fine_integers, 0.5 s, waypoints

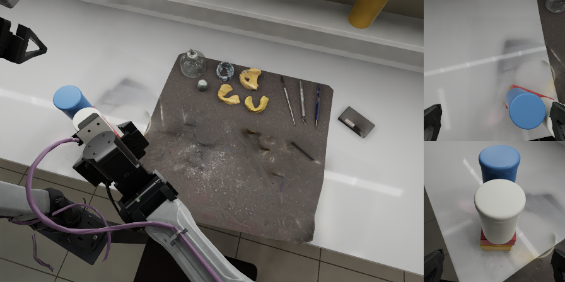R 193 267 196, 28 81 -52, 95 -32 1, 88. L 281 480 314, 49 2 -87, 2 -100 -1, 89. Camera 112 -42 761, 32 17 -93, 46 -89 0
19315,26670,19574,-18889,-13624,-10708,8823,28146,48036,31353,-30273,-255,-7953,8884

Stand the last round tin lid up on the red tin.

19260,26488,20574,-18774,-13511,-10860,8954,28149,48037,31353,-30261,-251,-7968,8960
